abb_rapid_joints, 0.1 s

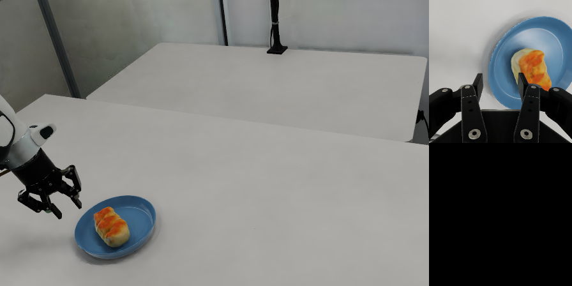R joints 17 -18 6 -149 -18 135 -10, 413 134 94, 17 -19 -97, 70 -67 25, 49. Camera -12 -619 736, 67 49 -55, 51 -85 -13
MoveAbsJ [17.5,-18.0,6.5,-148.9,-17.8,134.9,-10.2], vmax, fine, tool0;
g_MoveTo 49.1;

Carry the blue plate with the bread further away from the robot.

MoveAbsJ [15.6,-17.6,12.6,-149.7,-24.2,134.9,5.3], vmax, fine, tool0;
g_MoveTo 38.9;
